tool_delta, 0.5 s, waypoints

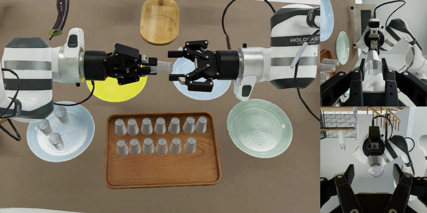R 42 657 481, -100 0 -3, 3 -1 -100, 68. L -3 656 478, 100 1 0, 1 -100 1, 33. Camera 850, 2 87 49, 100 -2 0

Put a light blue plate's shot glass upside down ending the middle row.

R499492507500499500499 L509501506499502502467
